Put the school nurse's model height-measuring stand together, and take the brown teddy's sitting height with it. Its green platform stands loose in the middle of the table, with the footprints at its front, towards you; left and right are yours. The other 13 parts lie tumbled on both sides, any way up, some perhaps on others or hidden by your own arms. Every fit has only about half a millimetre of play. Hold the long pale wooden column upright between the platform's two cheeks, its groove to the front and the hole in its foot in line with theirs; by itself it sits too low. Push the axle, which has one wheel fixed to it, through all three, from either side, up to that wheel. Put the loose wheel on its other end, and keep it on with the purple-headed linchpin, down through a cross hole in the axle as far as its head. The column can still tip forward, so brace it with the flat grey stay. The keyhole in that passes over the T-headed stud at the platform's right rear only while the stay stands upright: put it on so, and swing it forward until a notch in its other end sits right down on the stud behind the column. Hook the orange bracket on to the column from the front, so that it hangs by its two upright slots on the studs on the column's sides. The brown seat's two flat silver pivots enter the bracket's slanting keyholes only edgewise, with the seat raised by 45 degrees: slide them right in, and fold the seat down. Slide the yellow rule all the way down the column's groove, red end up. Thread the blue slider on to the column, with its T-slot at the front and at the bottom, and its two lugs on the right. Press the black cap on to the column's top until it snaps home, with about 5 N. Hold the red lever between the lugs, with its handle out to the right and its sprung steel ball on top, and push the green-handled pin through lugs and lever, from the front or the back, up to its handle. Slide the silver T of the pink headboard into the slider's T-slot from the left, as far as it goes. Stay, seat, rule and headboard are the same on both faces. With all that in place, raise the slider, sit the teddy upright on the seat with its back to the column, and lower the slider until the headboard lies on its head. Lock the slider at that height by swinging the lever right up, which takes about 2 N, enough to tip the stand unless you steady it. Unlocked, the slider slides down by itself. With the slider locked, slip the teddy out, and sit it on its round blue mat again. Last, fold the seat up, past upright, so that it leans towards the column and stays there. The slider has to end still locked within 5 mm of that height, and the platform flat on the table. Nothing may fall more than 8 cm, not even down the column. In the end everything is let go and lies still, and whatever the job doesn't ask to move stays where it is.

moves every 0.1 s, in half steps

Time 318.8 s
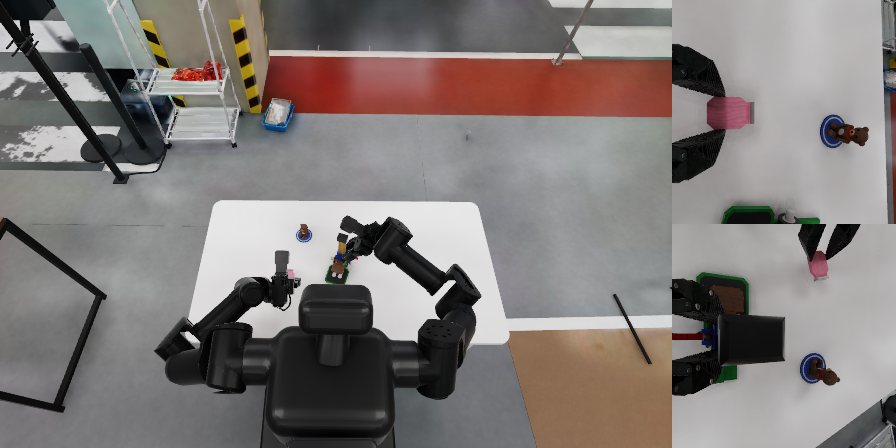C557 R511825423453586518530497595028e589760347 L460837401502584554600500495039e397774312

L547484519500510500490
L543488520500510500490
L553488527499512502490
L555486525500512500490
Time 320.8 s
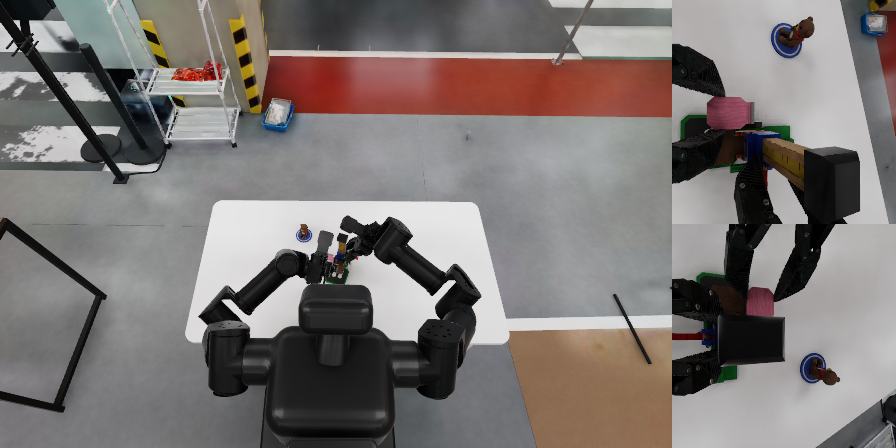C557 R511825423453586518530497595028e589760347 L495829414514585551596502471039e421776337

L506504500
L500502500
hold
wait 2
L504502498497502500490
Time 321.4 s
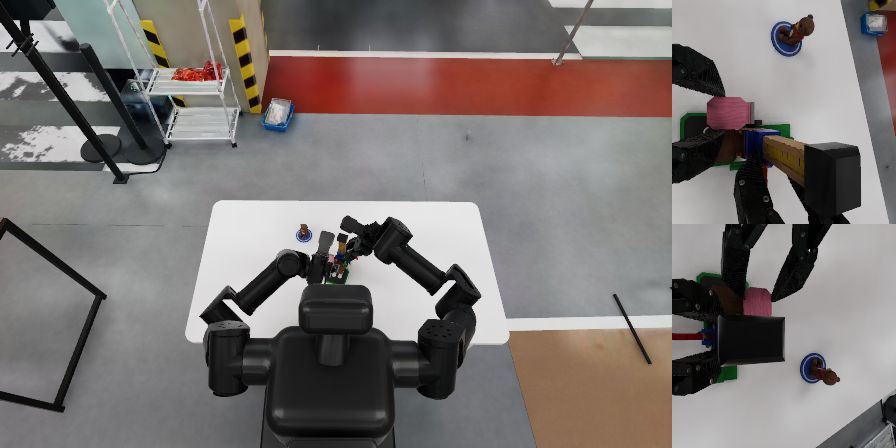C557 R511825423453586518530497595028e589760347 L496829414514585551596502471039e422777337

L510500498
L510498498
L504500498
hold
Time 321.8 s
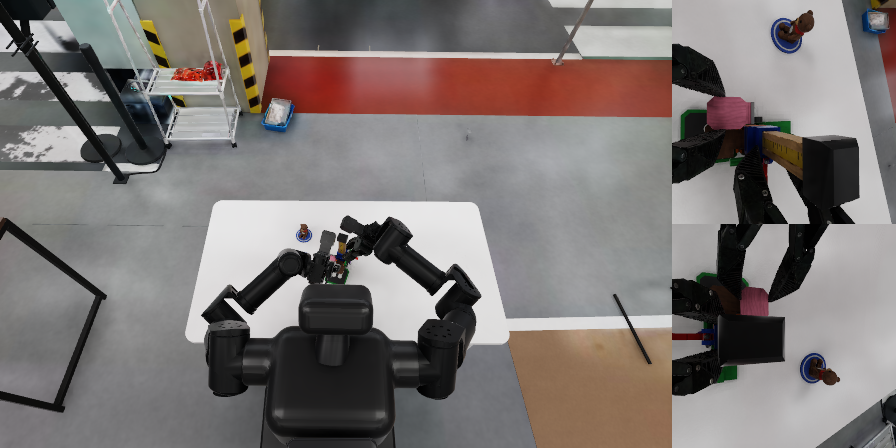C557 R511825423453586518530497595028e589760347 L497829413514585550596502471039e423776338

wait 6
L503500500
L504500498
L507500498
L504500498
hold
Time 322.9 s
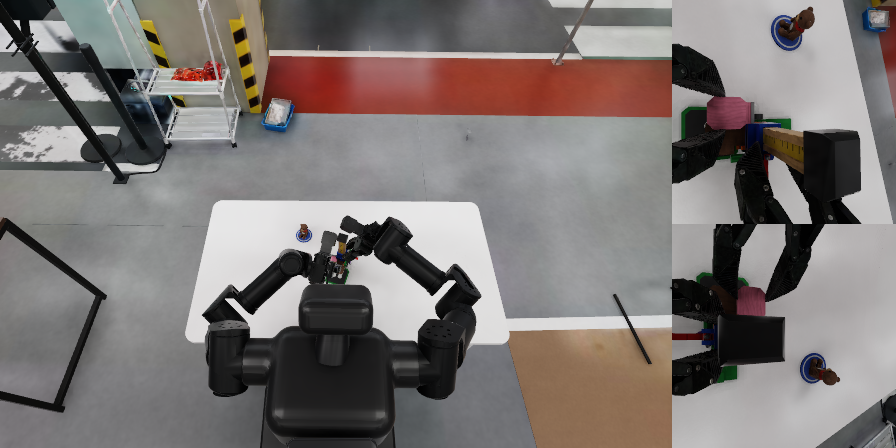C557 R511825423453586518530497595028e589760347 L498829413514585550595501470039e423777338

hold
L502500501
L503500500
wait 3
L503500500
L507500498
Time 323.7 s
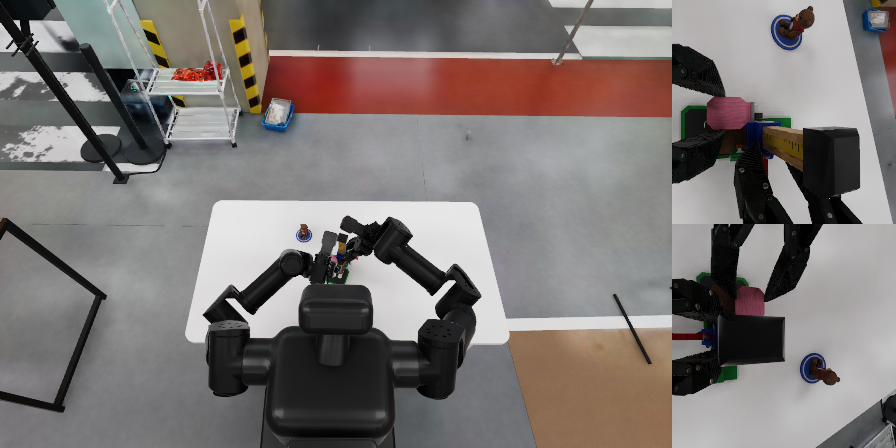C557 R511825423453586518530497595028e589760347 L499829413514585550596502470039e424777338

L512500495
L514500496
L514500496e499496507
L514500496e499494507
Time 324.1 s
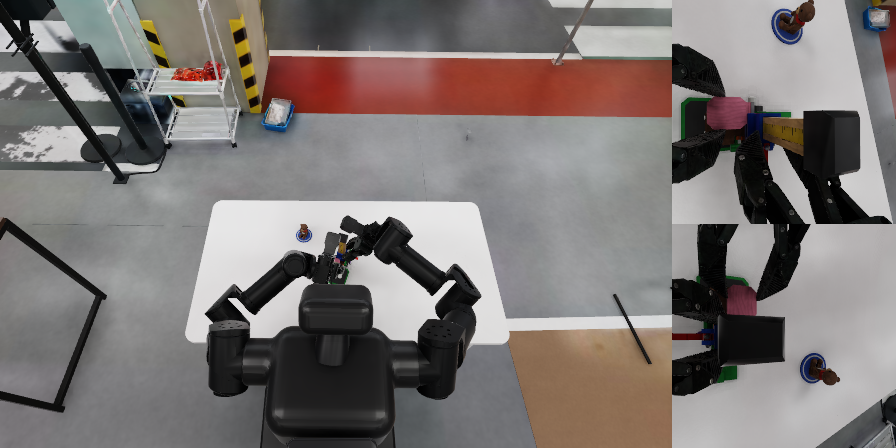C557 R511825423453586518530497595028e589760347 L501829412514585550596501471039e425777338

L510500498
L511500496
L514500496
L513500497
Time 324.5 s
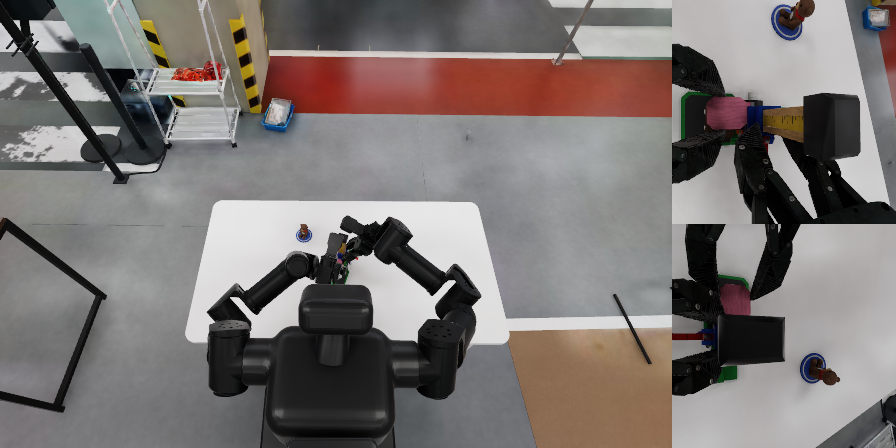C557 R511825423453586518530497595028e589760347 L504829411514585550596501470039e426777339

L514500496
L511500496
L511500496e498494506
L507500498e495494506
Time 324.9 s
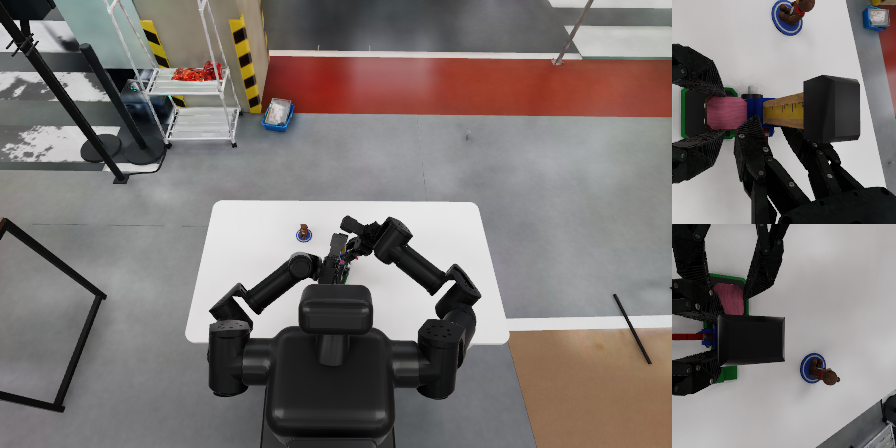C557 R511825423453586518530497595028e589760347 L506829411514585550596502471039e427777339

hold
hold
hold
L501500498500500497514
L501500498500500497509
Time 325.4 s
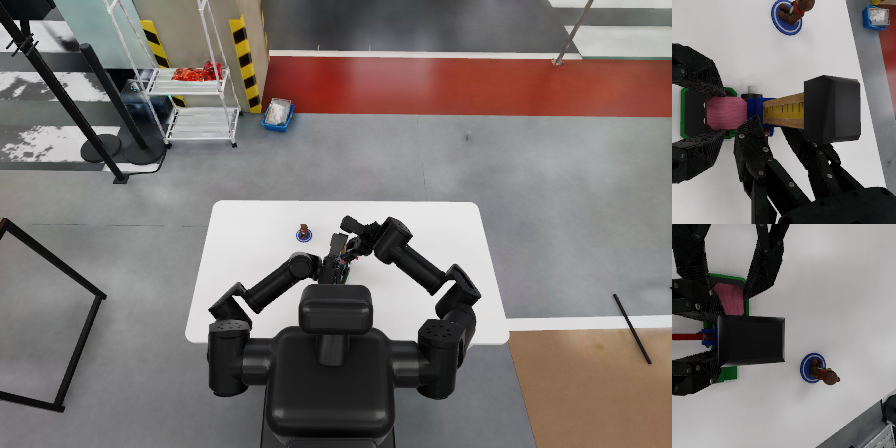C557 R511825423453586518530497595028e589760347 L506829411515585550596501471043e427776340

L501500498498500499508
hold
hold
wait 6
R500500500500500500508
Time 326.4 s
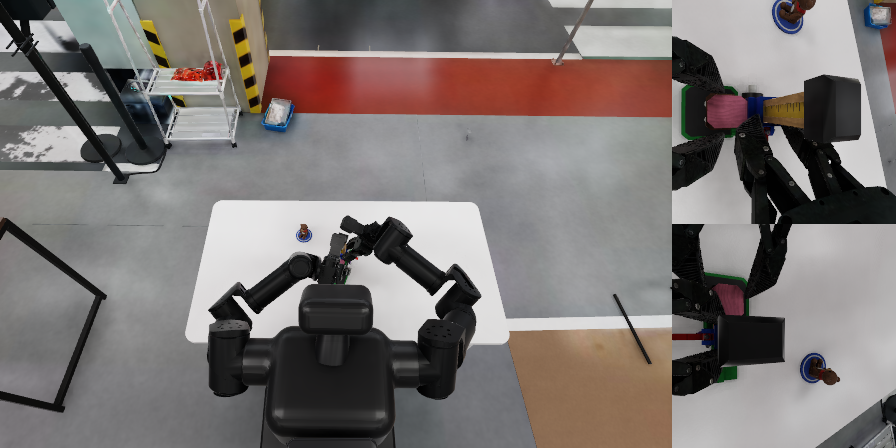C557 R511825423453586518530497595028e589760347 L506829410515586550596500471047e427776340

hold
hold
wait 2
L498490496
L494480492
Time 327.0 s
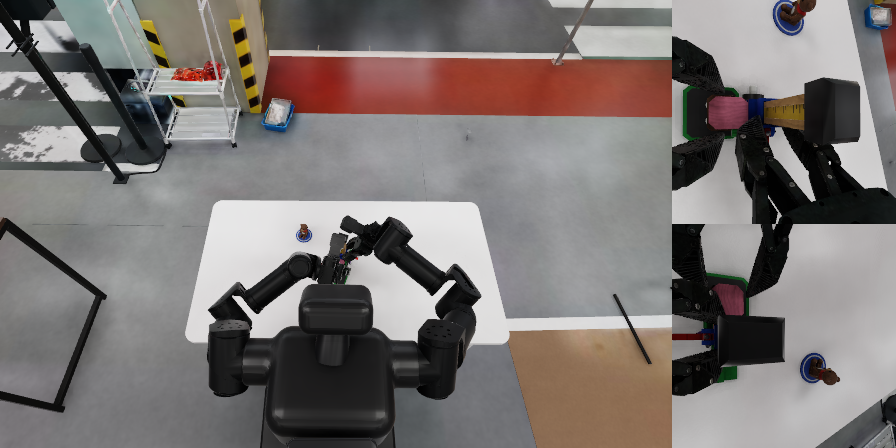C557 R511825423453586518530497595028e589760347 L505828410514586549596501471047e426776340

L485466496503502500500
L476460501
L459464518504502498500
L448468534508504496500e447472507
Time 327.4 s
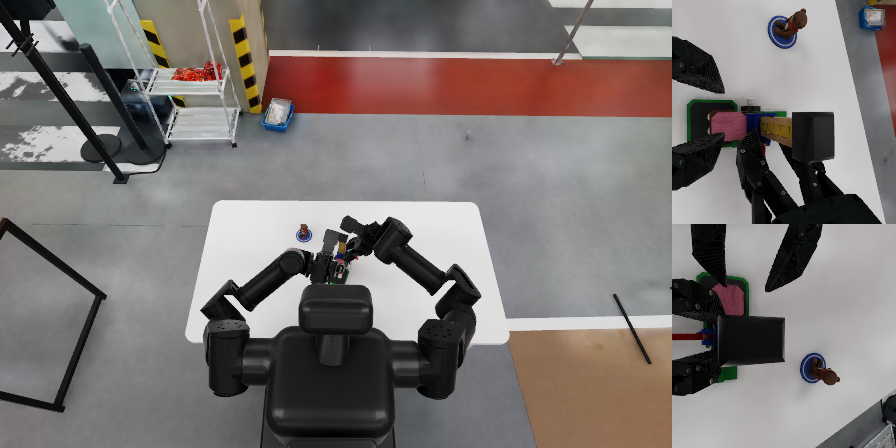C557 R511825423453586518530497595028e589760347 L499822412516585551595500469047e421774340

L453478531507502498500e452474507
L455480532506502500500
L452480533504506498500
L449480536506504500500
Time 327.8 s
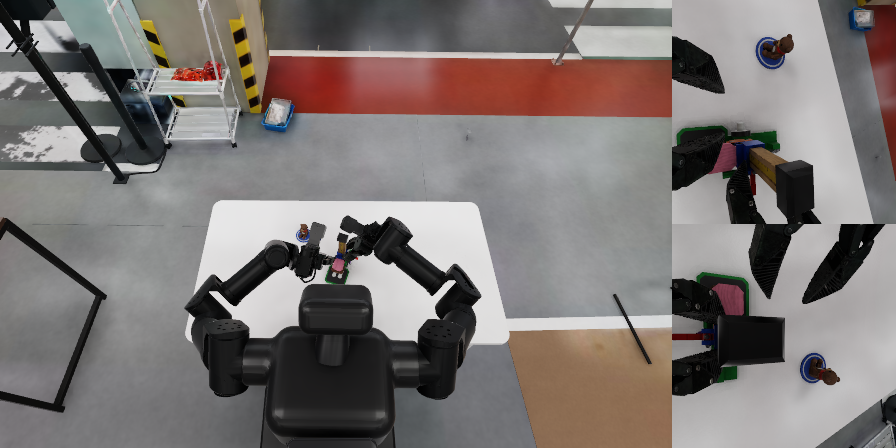C557 R511825423453586518530497595028e589760347 L489818418519583553594500466047e412768341

L448484540507502498500
L448488540508504496500
L453490534506502500500
L459494536506502500500
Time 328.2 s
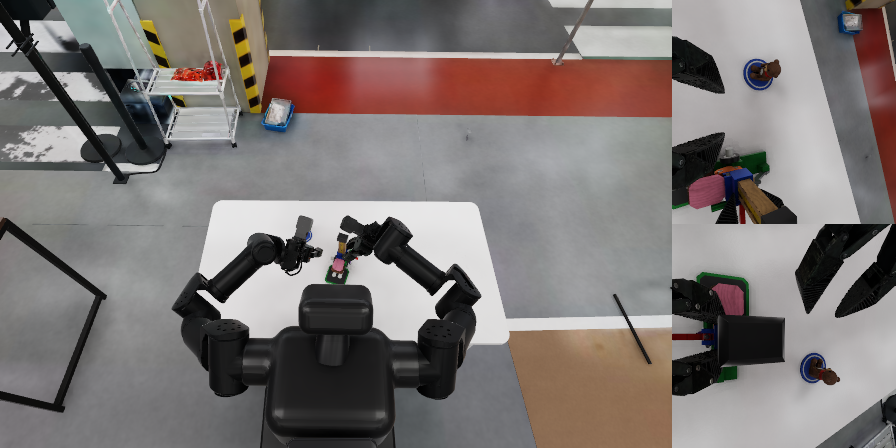C557 R511825423453586518530497595028e589760347 L480816426522580556593500464047e405764340

L457498545507504498500
L449506551507504498500
L458512551508504496500
L466524550507504498500
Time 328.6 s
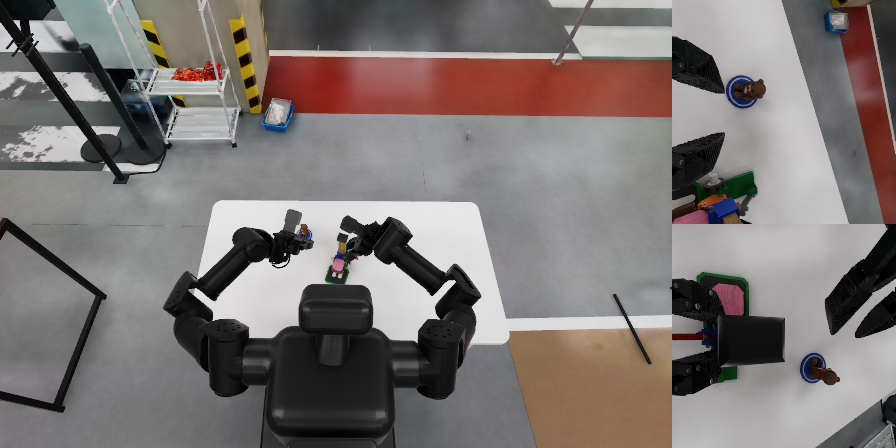C557 R511825423453586518530497595028e589760347 L472818436526576560592500460047e401761340

L471532546507506498500
L480534549507506498500
L483540548507504498500
L492542543507504498500
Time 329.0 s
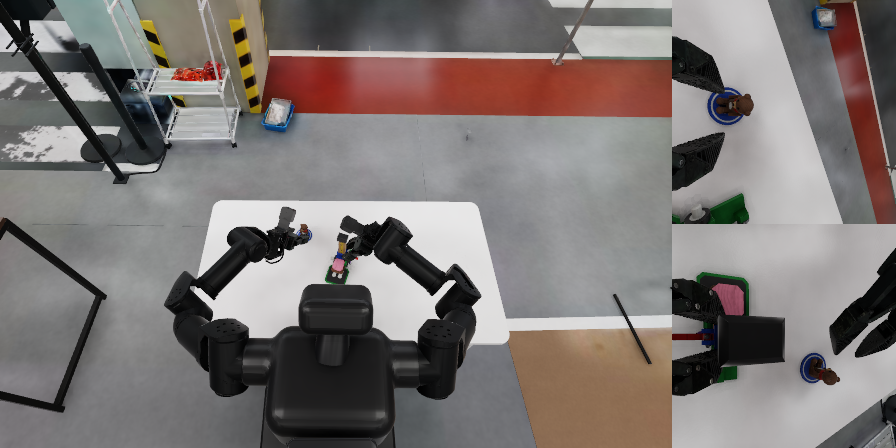C557 R511825423453586518530497595028e589760347 L468824446530572563590501457047e401760341

L494542535
L499530523503502500500
L505524519
L506526515
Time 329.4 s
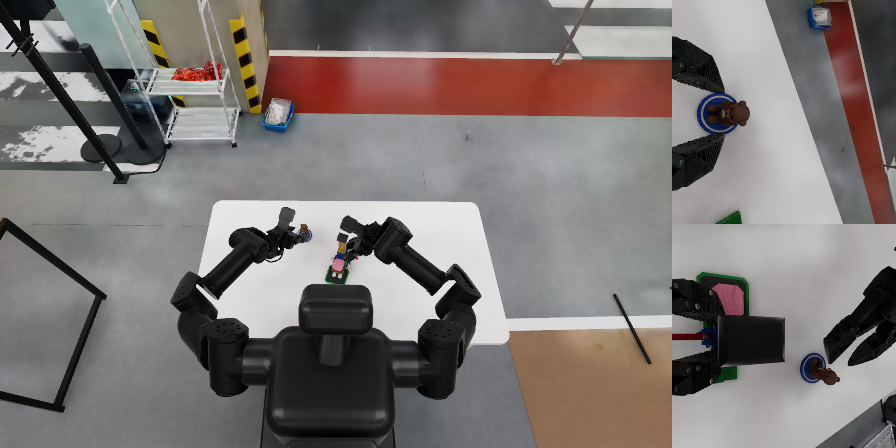C557 R511825423453586518530497595028e589760347 L467830452531570564590501456047e404761343

L508522512
L505518509
L505514509
L505512507
